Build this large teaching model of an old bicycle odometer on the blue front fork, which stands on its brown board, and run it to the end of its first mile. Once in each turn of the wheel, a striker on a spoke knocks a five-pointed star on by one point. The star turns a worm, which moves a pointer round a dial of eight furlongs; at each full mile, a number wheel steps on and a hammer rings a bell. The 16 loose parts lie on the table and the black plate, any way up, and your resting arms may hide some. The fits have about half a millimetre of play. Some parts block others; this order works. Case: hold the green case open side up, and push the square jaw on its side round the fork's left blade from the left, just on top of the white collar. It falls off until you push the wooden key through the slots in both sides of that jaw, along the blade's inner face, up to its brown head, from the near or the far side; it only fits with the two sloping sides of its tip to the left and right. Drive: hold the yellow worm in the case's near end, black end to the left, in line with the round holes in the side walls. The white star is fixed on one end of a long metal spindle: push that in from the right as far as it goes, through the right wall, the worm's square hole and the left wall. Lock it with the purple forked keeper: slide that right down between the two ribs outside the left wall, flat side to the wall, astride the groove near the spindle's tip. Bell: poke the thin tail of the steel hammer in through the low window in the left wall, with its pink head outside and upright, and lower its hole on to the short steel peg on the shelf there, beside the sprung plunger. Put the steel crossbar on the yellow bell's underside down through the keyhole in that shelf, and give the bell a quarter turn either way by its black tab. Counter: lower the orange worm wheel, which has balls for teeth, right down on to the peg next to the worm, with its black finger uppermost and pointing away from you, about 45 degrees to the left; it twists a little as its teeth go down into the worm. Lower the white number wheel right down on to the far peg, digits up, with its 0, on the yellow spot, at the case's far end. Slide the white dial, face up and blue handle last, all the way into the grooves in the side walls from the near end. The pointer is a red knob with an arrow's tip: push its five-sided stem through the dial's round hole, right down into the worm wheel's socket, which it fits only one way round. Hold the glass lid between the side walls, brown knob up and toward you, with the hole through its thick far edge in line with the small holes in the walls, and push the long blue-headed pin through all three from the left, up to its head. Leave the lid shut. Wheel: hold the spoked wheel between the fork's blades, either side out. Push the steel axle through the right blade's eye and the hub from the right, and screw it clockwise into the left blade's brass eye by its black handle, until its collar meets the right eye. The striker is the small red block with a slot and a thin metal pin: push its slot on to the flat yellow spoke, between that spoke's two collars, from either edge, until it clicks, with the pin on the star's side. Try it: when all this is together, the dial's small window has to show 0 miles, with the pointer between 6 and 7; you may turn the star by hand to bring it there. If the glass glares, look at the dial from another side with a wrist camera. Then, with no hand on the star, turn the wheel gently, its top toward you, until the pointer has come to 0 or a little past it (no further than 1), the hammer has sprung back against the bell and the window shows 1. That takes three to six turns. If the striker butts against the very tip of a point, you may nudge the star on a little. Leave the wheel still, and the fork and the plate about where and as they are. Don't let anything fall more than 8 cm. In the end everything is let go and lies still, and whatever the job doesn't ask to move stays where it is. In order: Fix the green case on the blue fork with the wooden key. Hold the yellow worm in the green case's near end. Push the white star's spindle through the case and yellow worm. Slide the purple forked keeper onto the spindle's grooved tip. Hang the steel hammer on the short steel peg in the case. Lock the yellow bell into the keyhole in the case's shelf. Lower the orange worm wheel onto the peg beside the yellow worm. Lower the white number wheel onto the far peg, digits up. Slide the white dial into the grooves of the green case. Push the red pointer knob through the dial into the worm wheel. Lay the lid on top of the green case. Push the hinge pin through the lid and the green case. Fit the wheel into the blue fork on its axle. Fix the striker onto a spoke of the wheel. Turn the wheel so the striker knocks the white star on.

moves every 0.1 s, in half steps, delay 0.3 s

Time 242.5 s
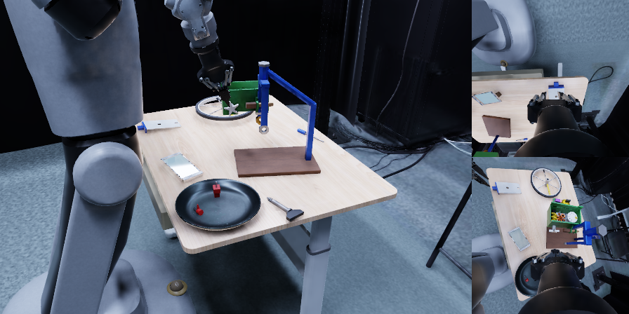C529 R496602498528593524594468510000e506465428 L415640571538592514466500594038e384484586

L495510508500496498500
L499508508
L496508506
L497508508502498498500e480510497
L496506506e478508497
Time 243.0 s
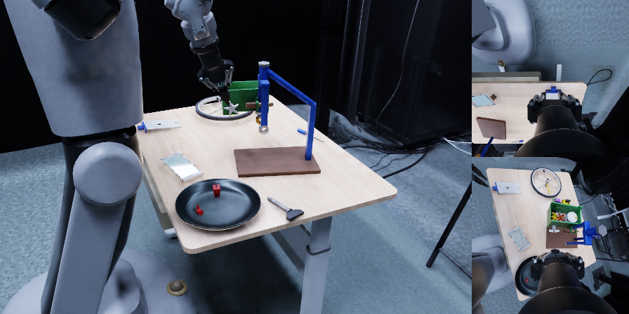C529 R496602498528593524594468510000e506465428 L412644573538591515463501593038e380488587

L500504504
L502500506
L504500506
L504500506
L504498506
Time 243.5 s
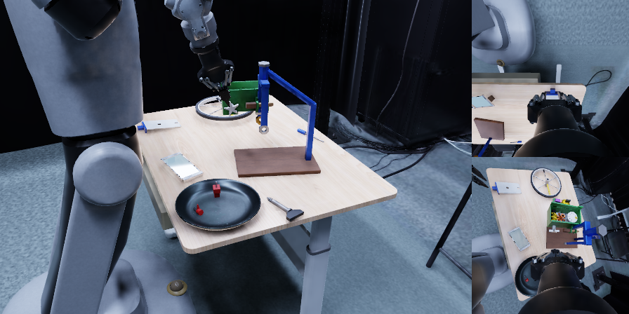C529 R496602498528593524594468510000e506465428 L411645573538591515462500592038e377490587

L504498504
L504498504
L504498504
L506498504
L506498504
L506498504
L504498504
L504498504
L504500502
L504500502
L502500504
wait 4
L510514503
L516526507
L514526507
L511522509
L506512506
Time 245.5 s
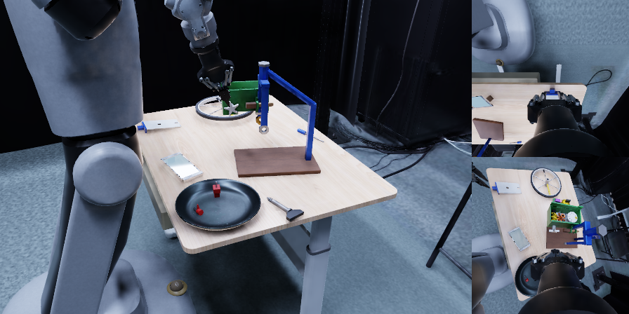C529 R496602498528593524594468510000e506465428 L412647574538591515462501592038e376492587

L504510504
L502512504
L504514504
L506512504
L506512504
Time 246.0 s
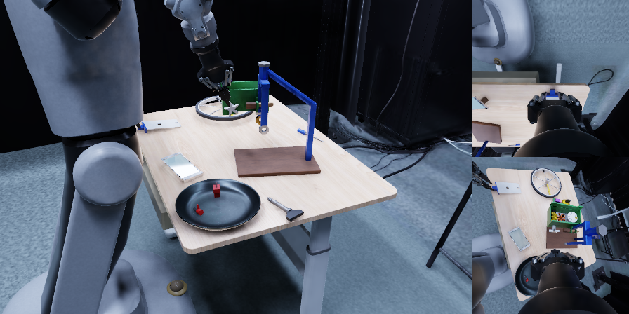C529 R496602498528593524594468510000e506465428 L414652575539591515462501592038e374497588

L506512504
L502506502
hold
L500500502500500500470
L500500502500500500470
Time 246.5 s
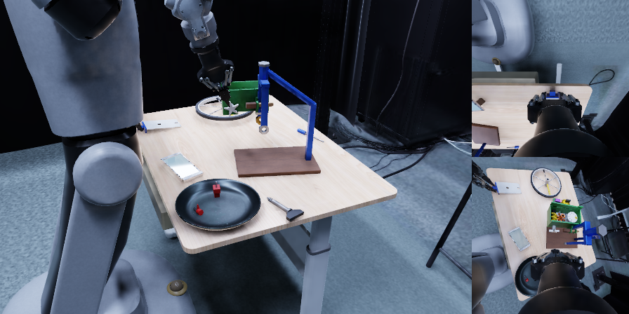C529 R496602498528593524594468510000e506465428 L415654575539591515462501592038e372500589

L500500500500500500480
L500500500500500500490
L500500500500500500490
L500500500500500500490
hold
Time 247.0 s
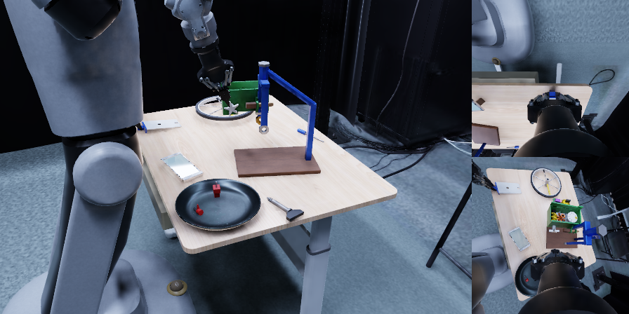C529 R496602498528593524594468510000e506465428 L415655575539591515462501592020e373499588

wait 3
L500474500
L500446500
L502430498
L502428494
L502420494
L501412492
L500446494
L500486494
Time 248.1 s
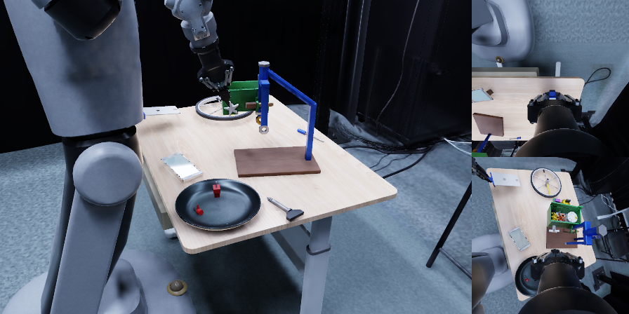C529 R496602498528593524594468510000e506465428 L415640576539591516462500592020e378485585

L500500494
L502500496
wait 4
L509494515502500498490e504496498
L534480566510500493490e509484491
L575454631519502487490e517472485
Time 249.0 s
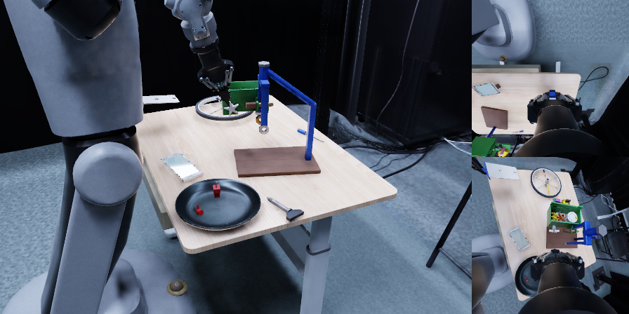C529 R496602498528593524594468510000e506465428 L415631576539591516462500592020e382473579

L618416685529504478490e526460476
L664368714534506470490e534452470
L709314715537510459490e540450465
L635374625524510474490e525470478
L649346602522512470490e524472476
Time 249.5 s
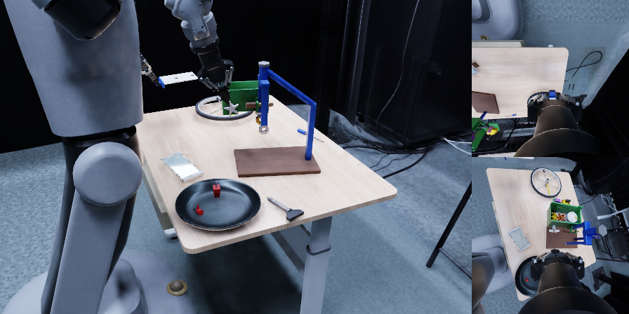C529 R496602498528593524594468510000e506465428 L435618603550582527462493592020e386467576

L719266600525518456490e536462466
L663314575524514468490e526470472
L649316534518516469490e526474474
L687262506517524459490e534470468
L641310505520518469490e522476474
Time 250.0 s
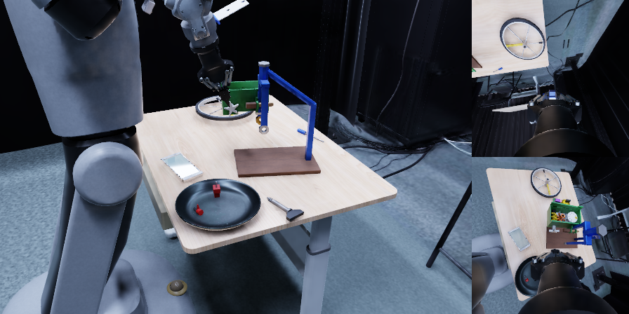C529 R496602498528593524594468510000e506465428 L483571636577553536468484593020e394457568

L603352485512514475490e519484481
L604348467508518475490e521484481
L590358466511516479490e517484479
L529446490505506492490e506494494
L504492500
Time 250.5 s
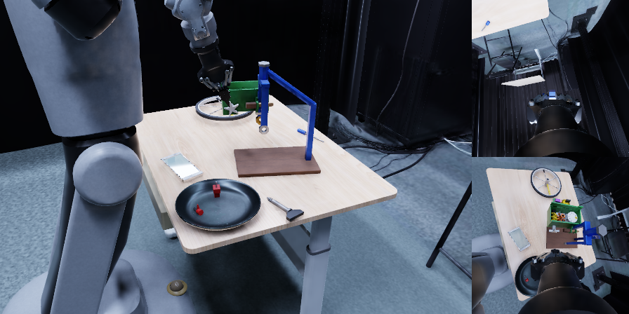C529 R496602498528593524594468510000e506465428 L517526635593526527477481596020e399452562

hold
hold
hold
hold
hold
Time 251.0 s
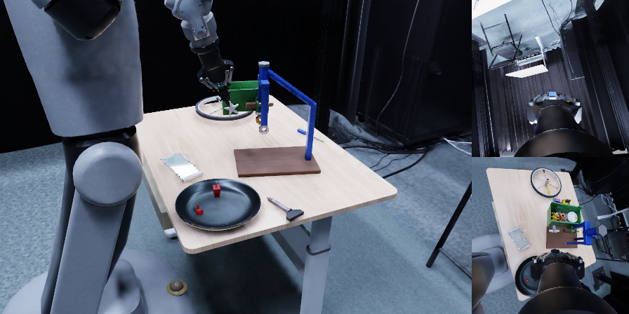C529 R496602498528593524594468510000e507465425 L525513632595519523481479596020e401450560

hold
R504486498509502513540
R510470497518504527540
R519462491520508531540
R516462493520506529540e491498388 Le477510514
R518462495522506529537e482496403 Le471512516
R524460494522506529525 L502494500
R522468495518508525510 L498502468492506503490
R520472499515506521500 L492512440484510505490
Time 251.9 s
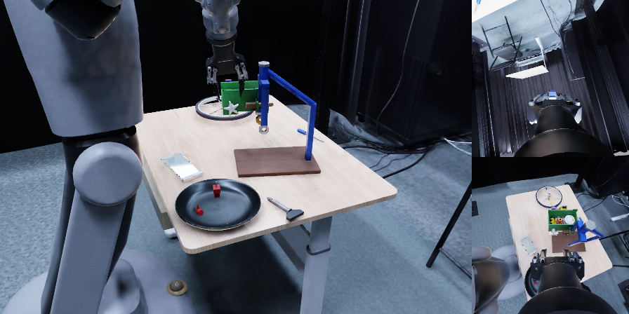C529 R497594497506592539600492505060e508467402 L525515632595520523481479596020e399451561

R514474499515504519500e487506457 L491516428482514505490e458504499
R514484499509504511500e487492485 L495514454488508503490e468508506
R514484497509502509500 L495510456488508503490
R512478499513502515500 L492516436484514505490
R516476497513506519500 L491516426482514505490
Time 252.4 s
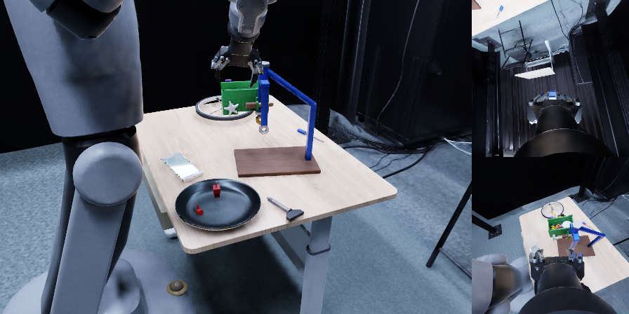C529 R500587496489585552599513501078e506471384 L523517623596524515488487598020e392452561

R512486497509504511500 L493512456488508505490
R512486497509504511500 L495510454488510503490
R508478497513502519500e497514478 L492514438484512505490
R516476497515504521500e498520474 L489520427482514507490
R516488497507504512500 L495510454488508503490
